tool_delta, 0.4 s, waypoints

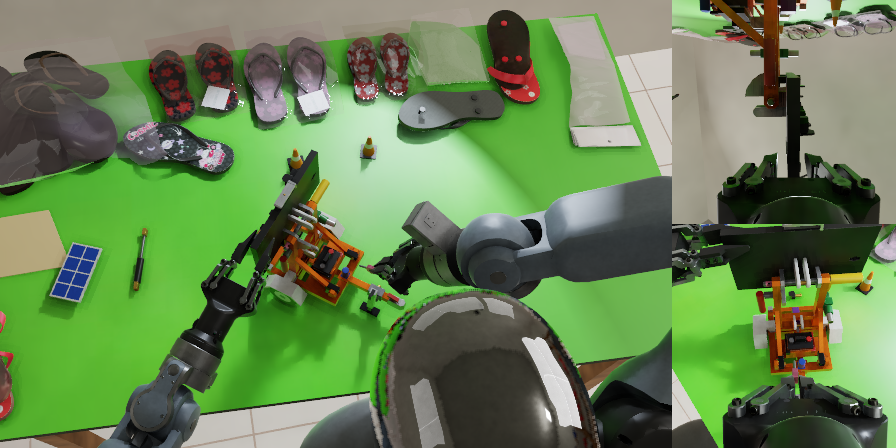R 63 1006 414, -45 85 27, 53 1 85, 6. L -116 964 446, 46 -13 88, -89 -1 46, 30. Camera 1206, 0 90 44, 100 0 0

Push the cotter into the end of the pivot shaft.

R584470523504496493494 L500500500500500500499
